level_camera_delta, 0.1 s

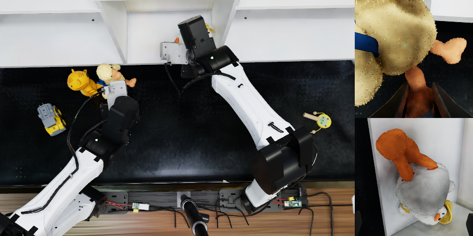R 47 698 391, -13 79 60, 2 -60 80, 92. L -160 746 257, -10 61 79, 99 1 11, 21. Camera 880, 1 97 25, 100 -1 0

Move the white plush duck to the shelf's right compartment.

R497490506504498496500 L501492499502502499479
